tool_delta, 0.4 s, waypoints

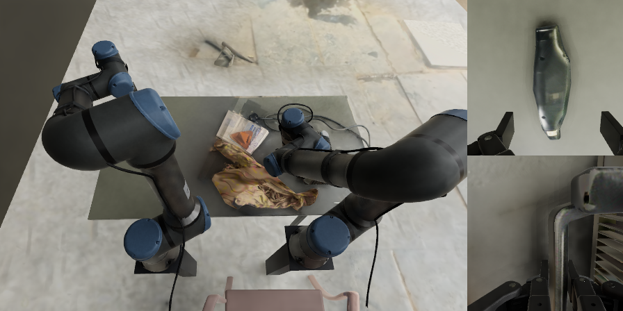R 281 974 526, 21 98 0, 98 -21 2, 18. L -404 850 688, 0 100 0, -4 0 100, 82. Camera 993, 2 87 49, 100 -2 0

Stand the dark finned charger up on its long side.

R500540434548500499482 L375459482496504535470
